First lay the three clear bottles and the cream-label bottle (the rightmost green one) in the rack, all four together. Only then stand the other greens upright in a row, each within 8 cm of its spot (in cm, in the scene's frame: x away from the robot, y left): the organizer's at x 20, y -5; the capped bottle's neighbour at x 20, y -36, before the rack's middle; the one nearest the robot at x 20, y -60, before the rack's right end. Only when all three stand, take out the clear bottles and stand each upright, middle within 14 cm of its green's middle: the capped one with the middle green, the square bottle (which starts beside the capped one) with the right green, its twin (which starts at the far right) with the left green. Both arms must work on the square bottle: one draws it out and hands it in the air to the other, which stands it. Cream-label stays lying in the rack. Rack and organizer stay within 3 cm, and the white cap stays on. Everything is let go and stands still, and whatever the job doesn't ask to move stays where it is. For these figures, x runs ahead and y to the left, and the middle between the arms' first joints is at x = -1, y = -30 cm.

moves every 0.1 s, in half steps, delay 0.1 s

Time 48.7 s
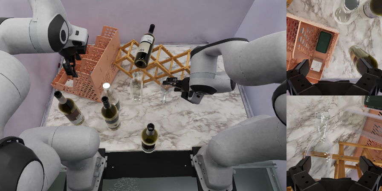C561 R538703377437568538426433498085e590570290 L434661372500600500502500400085e438579253

R419444474544462505500
R425444477545462508500
R436448481547464508500
R446452485547466510500
R458458487547468510500
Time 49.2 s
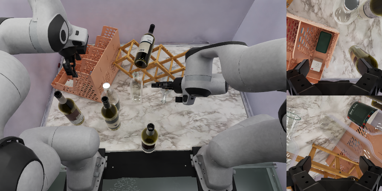C561 R522696373426558535433436463085e590570286 L434661372500600500502500400085e438579253

R467464490547468508500
R479470494549470508500
R488474500549470508500
R497482508549472510500
R504490511549472510500
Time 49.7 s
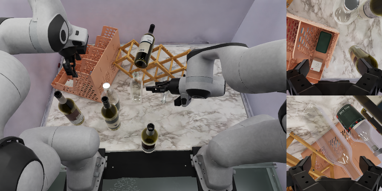C561 R514691370416545530448447433085e590570286 L434661372500600500502500400085e438579253

R509500516549472508500
R511508518548472506500
R509516520548472506500
R504518523548472506500
R497518528548472506500
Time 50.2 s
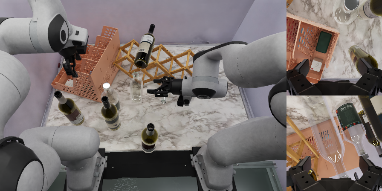C561 R514690369409533524465468412085e588570292 L434661372500600500502500400085e438579253

R490520533548474506500
R492516533536482504500
R491516531528486505500
R491512529524488504500
R489508527526488504500
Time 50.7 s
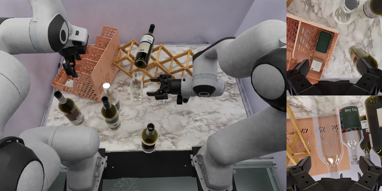C561 R512693370405526518478487403085e585571304 L434661372500600500502500400085e438579253

R494504525522492504500
R494504525520494503500
R494504523518494503500
R494502521513496504500
R497502520511496504500
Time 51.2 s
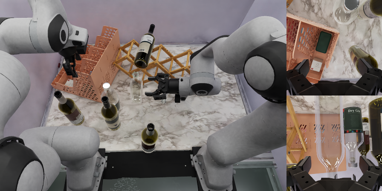C561 R509694372404524515483496401085e583572309 L434661372500600500502500400085e438579253

R499502518508498503500
R501502516508498503500
R504500515508500503500
R504498515508500503500
R504500515
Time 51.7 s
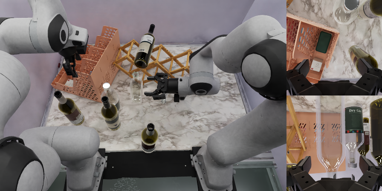C561 R508694372404523515485499401085e583573312 L434661372500600500502500400085e438579253

R506500513
R505502509
R504500503
R500500500
hold
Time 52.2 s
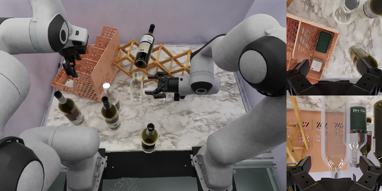C561 R509694374404522515484500401085e583573313 L434661372500600500502500400085e438579253

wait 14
R488500500
R477504502
R461508505
R449514512
R455516515
R457526515
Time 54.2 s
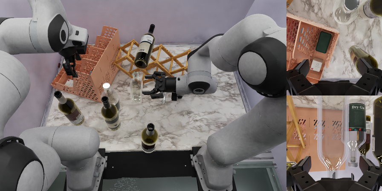C561 R505693373403520514486501401085e582574314 L434661372500600500502500400085e438579253

R462530518497504495500
R466532519497504495500
R468530519499506496500
R473528518499506496500
R475526516499506496500
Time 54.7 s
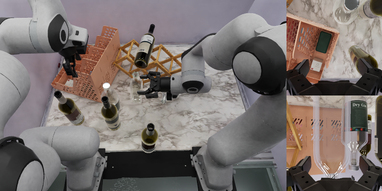C561 R498695374403521513487500401085e579575316 L434661372500600500502500400085e438579253

R475526514499506496500
R475524516499506496500
R479524515501506496500
R484524513501506496500
R490522512500506498500
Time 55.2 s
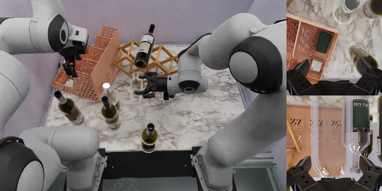C561 R496695375403521513487500401085e578575318 L434661372500600500502500400085e438579253

R492522513498506498500
R494520513498506498500
R494518513500506498500
R494516509
R495514505
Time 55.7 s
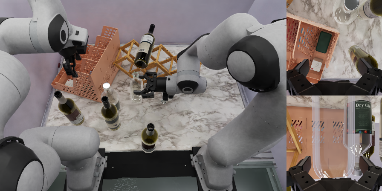C561 R495697376403521514485500401085e577576319 L434661372500600500502500400085e438579253

R497508504
hold
hold
R502496500
R502496498
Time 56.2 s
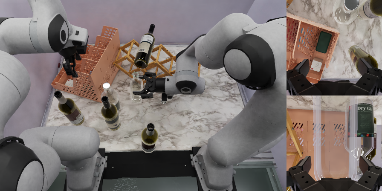C561 R494699376404522515484500401085e576577321 L434661372500600500502500400085e438579253

R502496498
R502496498500500500460
R502496498500500500460
R502496498500500500460
R502496498500500500460
R502496498500500500460
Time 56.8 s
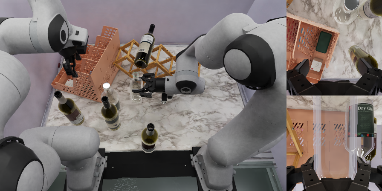C561 R494699376404522515484500401060e576577321 L434661372500600500502500400085e438579253

R502496498500500500460
R502496498500500500460
R502496498
R502496498
R502496498
R502496498
R502496498
R502496498
R502484498
R502472498
R500444498
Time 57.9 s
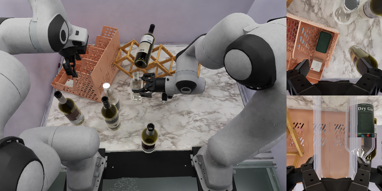C561 R494699377404523515484501401060e576576320 L434661372500600500502500400085e438579253

R499418496
R497414493
R498420489
R501458484496496497460
R503490480494496497460
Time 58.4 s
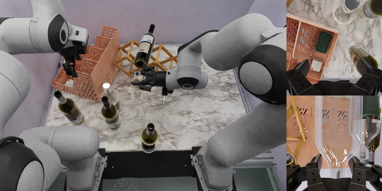C561 R494686379404521518482502402044e580573310 L434661372500600500502500400085e438579253

R501508482494494497460
R503522484493494495473
R503524484492494497486
R500520488494494497500
R499516492494496499500
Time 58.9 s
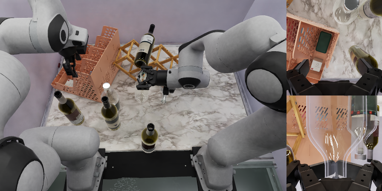C561 R495684377404522517483502401000e581572305 L434661372500600500502500400085e438579253

R500500500500500500500
R500500500
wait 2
R495500503
R491502507
R486502512
R486502512
R487502514500500500540
R487502514500500500540
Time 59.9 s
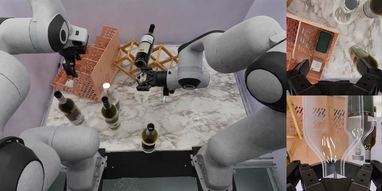C561 R494684376404522515484501401001e581572306 L434661372500600500502500400085e438579253

R489502514500502500540
R489502514500502500540
R489502514500502500537
R489500514500502500525
R492498513500502500512
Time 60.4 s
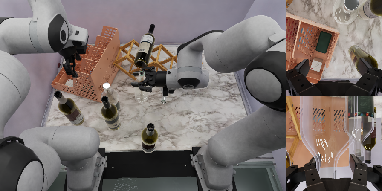C561 R494685376404523515485501401058e581572306 L434661372500600500502500400085e438579253

R494498509
R499498506
R501496504
R502496500
hold
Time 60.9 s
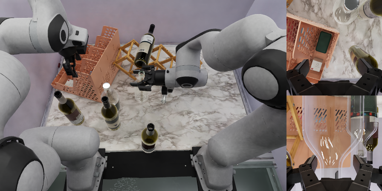C561 R493685378404523516484501401064e580572307 L434661372500600500502500400085e438579253

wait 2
R502498498
R502498498
R502498498
R502498498
R502498498
R502498498
R502498498
R503498496
R503498496
R532496491
R561494486
R557492485
